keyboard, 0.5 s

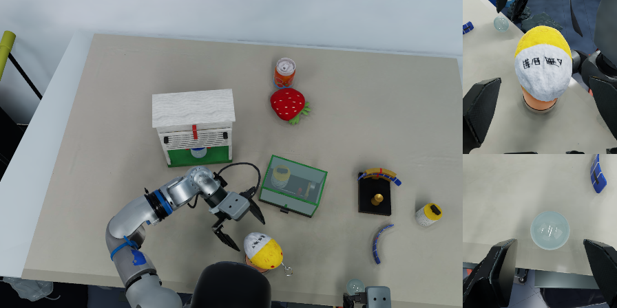R 311 1012 114, -3 71 71, 100 2 3, 65. L 45 906 238, 64 49 -59, -67 -1 -74, 81. Camera 1058, 1 90 44, 100 -1 0

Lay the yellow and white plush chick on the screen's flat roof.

R> a1 f16 w12 L> d21 f18 s18
